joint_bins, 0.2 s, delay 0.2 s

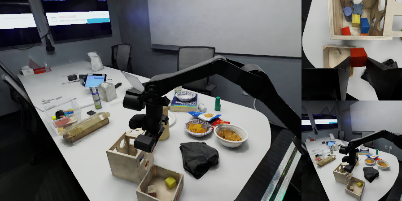R joints 30 134 113 -60 1 4, 426 240 166, 15 6 -99, 44 -90 1, 25. Camera 34 534 575, 71 -56 -42, -65 -75 -10

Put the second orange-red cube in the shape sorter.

127 128 127 131 127 126 36
